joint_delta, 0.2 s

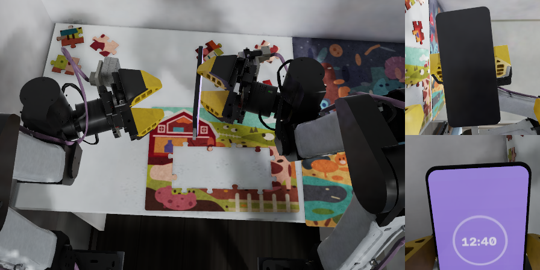R joints 13 107 33 66 -62 88, 331 -7 143, 27 96 -7, -11 -4 -99, 74. L joints 0 95 17 74 69 -88, 284 76 157, 36 -93 -3, 5 -1 100, 94. Camera -17 10 730, 39 -3 -92, 4 -100 5

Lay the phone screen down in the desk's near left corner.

R514513531547480518488 L495528508545520486500
